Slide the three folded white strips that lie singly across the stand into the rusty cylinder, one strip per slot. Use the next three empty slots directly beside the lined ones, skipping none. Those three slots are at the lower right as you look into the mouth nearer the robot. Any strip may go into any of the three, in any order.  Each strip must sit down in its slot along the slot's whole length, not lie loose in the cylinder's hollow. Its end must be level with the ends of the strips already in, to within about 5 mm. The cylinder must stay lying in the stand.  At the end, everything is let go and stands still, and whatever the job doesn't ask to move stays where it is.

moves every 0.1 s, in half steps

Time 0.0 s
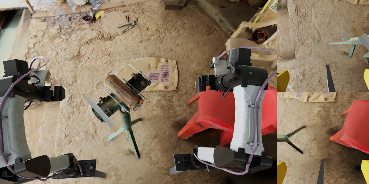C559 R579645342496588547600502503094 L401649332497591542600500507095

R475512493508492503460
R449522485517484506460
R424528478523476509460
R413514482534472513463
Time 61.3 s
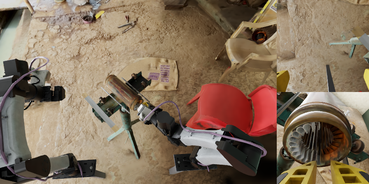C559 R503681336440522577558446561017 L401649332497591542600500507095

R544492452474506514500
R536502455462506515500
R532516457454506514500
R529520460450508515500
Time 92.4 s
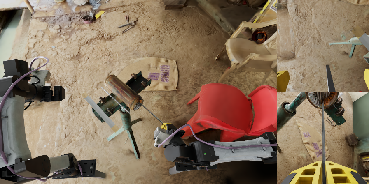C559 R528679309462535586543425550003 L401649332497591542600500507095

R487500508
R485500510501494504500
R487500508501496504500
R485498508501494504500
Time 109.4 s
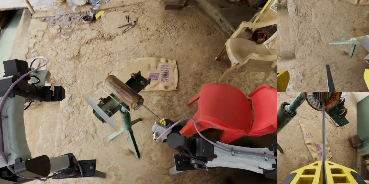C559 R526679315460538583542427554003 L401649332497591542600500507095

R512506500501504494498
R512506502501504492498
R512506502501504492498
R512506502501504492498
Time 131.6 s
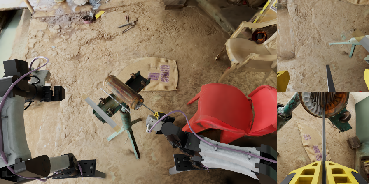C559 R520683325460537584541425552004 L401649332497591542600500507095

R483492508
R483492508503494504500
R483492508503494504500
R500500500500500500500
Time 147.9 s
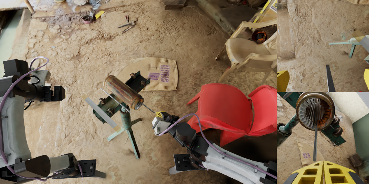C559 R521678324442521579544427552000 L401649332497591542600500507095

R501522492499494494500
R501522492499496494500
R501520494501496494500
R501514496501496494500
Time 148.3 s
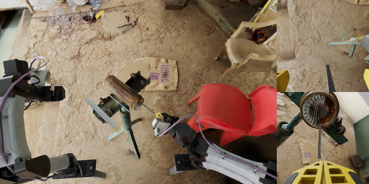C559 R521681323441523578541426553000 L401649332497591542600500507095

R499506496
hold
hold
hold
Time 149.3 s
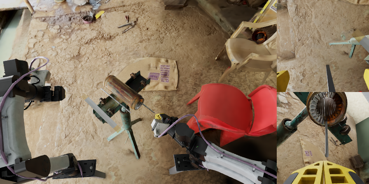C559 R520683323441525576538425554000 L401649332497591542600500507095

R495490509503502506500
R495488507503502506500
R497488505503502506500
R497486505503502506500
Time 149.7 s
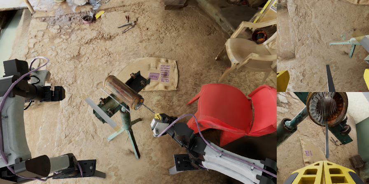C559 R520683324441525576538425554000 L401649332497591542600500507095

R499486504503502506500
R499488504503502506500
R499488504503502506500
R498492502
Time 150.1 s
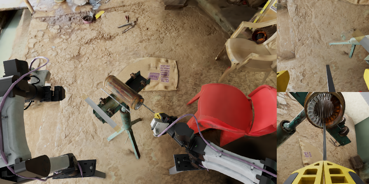C559 R520682324440523577539425553000 L401649332497591542600500507095

R500496502
hold
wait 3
R500502502
R498502502
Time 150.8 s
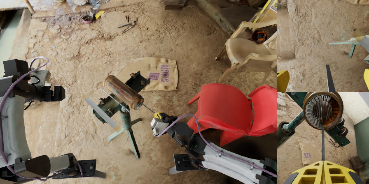C559 R519681324440522577540425553000 L401649332497591542600500507095

R497502505
R497502505
R495498505
R495496507
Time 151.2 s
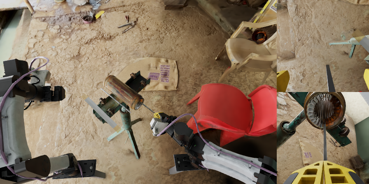C559 R519682324440523577540425554000 L401649332497591542600500507095

R495494507
R495494507
R495490507
R495490507
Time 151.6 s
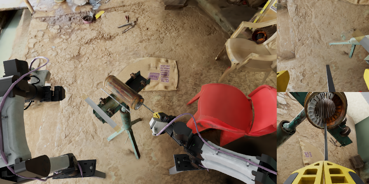C559 R518683325441524577540425554000 L401649332497591542600500507095

R493490507
R493488507
R493488507
R493486509
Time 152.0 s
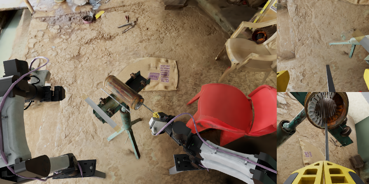C559 R518684326441524577540425554000 L401649332497591542600500507095

R493486509
R491486509
R489482508
R489480508
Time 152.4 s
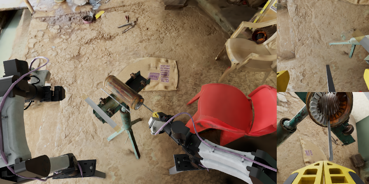C559 R518685327442526577539425554000 L401649332497591542600500507095

R491478507503498506500
R491476507505498505500
R491476505505498505500
R490478503
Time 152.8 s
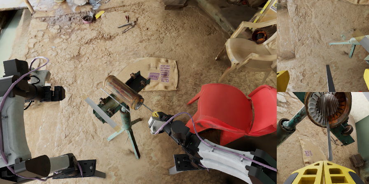C559 R518685327442525577539426554000 L401649332497591542600500507095

R490480503
R492482503
R494486503
R496492503
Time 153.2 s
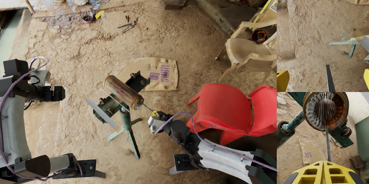C559 R517684327441524577540426554000 L401649332497591542600500507095

R498492502
R498492502
R500492502
R500494502
R500494502
R500494502
R500494500
R500500500500500500500
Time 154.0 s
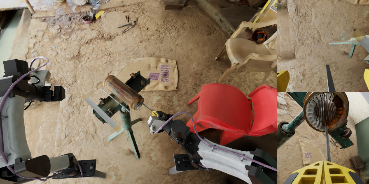C559 R517683327440524577539426554000 L401649332497591542600500507095

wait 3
R505500493
R511500490
R513500488
R514510486487500508500
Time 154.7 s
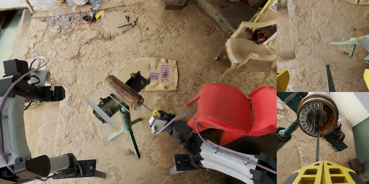C559 R517679327439519577543426552000 L401649332497591542600500507095

R516530484471502510500
R514538486460502516500
R508540487452500521500
R504544487449500523500
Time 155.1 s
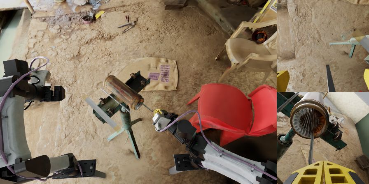C559 R519675326438517577553437557000 L401649332497591542600500507095

R502546486447498525500
R500546484447498527500
R500544484447498527500
R498540482448498529500
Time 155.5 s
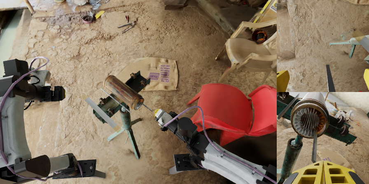C559 R520677326436522573562458567000 L401649332497591542600500507095

R498536482450498531500
R498536484458498520500
R498538486469498510500
R498538486478498501500
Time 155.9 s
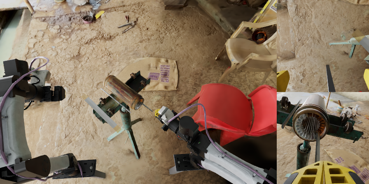C559 R520676326433522571566475571000 L401649332497591542600500507095

R500536488482498498500
R501538490483498496500
R501536490485498496500
R501532492489498495500
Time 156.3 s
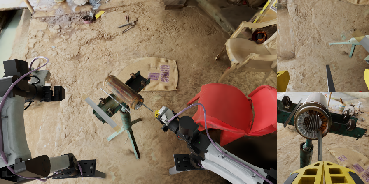C559 R520677325432524569566478572000 L401649332497591542600500507095

R501528494491498495500
R501524496493500495500
R501520496495500497500
R504514497
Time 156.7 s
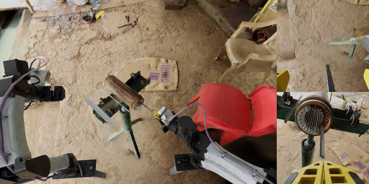C559 R520680325432527568565480573000 L401649332497591542600500507095

R504510499
R502504500
hold
hold
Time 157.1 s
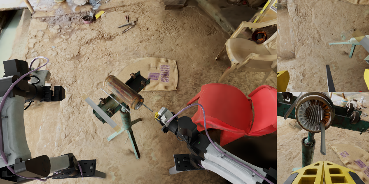C559 R520681324432528568565480573000 L401649332497591542600500507095

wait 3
R499498504
R497498505
R495498507
R493498509
R493494509
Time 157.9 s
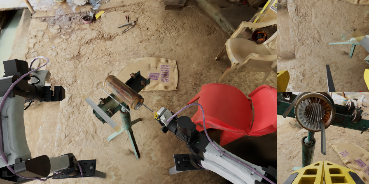C559 R519682325433530568565480573000 L401649332497591542600500507095

R491492509
R491488509
R491486511
R491486511
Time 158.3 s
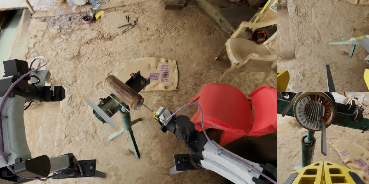C559 R519683326433530567565480574000 L401649332497591542600500507095

R489484512
R489482512506500503500
R489480512506500503500
R491476509506500503500
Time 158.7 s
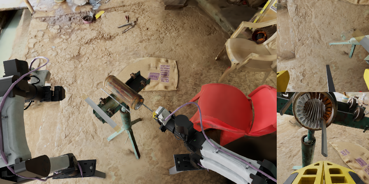C559 R518684326433531567565480574000 L401649332497591542600500507095

R493476509507500505500
R493474507507500505500
R493474507507500505500
R493476507505500503500
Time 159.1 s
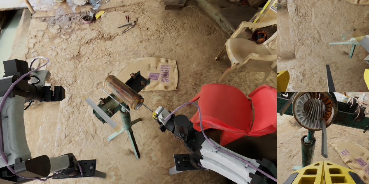C559 R518684327433531567565480574000 L401649332497591542600500507095

R495478507
R495480505
R498488502
R500496502
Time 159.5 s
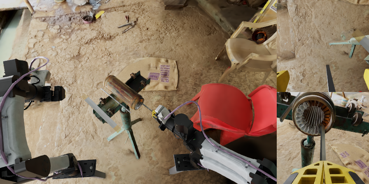C559 R517682327433529568565480573000 L401649332497591542600500507095

hold
hold
R498498502
R496500503
R494500503
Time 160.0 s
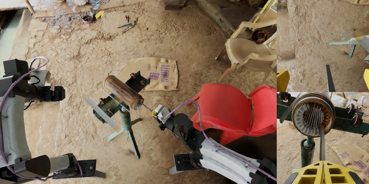C559 R517681328432529568565480573000 L401649332497591542600500507095

R495500505
R495500505
R495498505
R495498505
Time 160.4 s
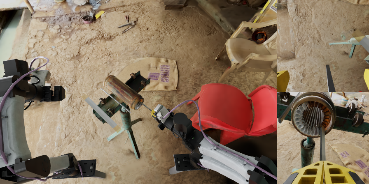C559 R516682328433530568565480573000 L401649332497591542600500507095

R495498505
R495498505
R493498505
R493498505
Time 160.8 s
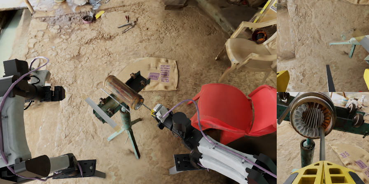C559 R515682329433530568565480573000 L401649332497591542600500507095

R493498505
R495498505
R495498505
R495500505
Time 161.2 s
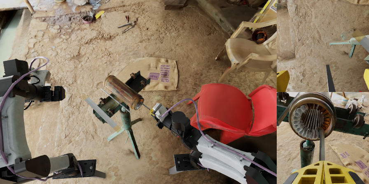C559 R514682330433530568565480573000 L401649332497591542600500507095

R493500505
R493500505
R493498505
R494498503
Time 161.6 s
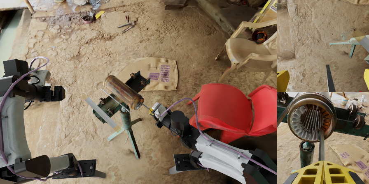C559 R514682331433530568565480573000 L401649332497591542600500507095

R494500503
R494500503
R492500503
R494500503
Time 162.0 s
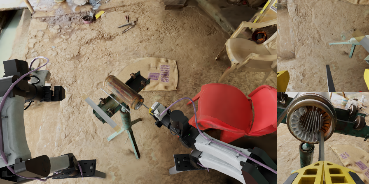C559 R513682332433529568565480573000 L401649332497591542600500507095

R496500501
hold
hold
hold
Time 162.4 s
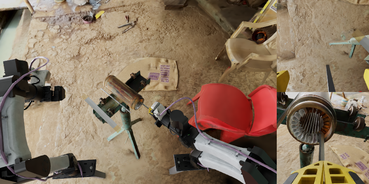C559 R513682332433529568565480573000 L401649332497591542600500507095

hold
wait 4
R498504500
R496504503
R496504503
